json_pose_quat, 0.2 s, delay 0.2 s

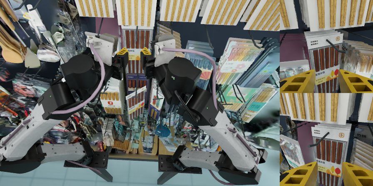R 236 -52 1331, 93 36 -1, 36 -93 2, 31. L 235 52 1329, 94 -35 -1, -35 -94 -1, 30. Camera -170 -27 1713, 54 1 -84, 5 -100 2
{"right": {"position": [0.236, -0.052, 1.331], "rotation": [0.121, -0.699, -0.134, -0.691], "gripper": 0.031}, "left": {"position": [0.235, 0.052, 1.329], "rotation": [0.123, 0.700, -0.130, 0.691], "gripper": 0.030}}

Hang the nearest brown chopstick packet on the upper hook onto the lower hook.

{"right": {"position": [0.248, -0.052, 1.329], "rotation": [0.129, -0.699, -0.141, -0.689]}, "left": {"position": [0.247, 0.052, 1.327], "rotation": [0.132, 0.699, -0.141, 0.689]}}
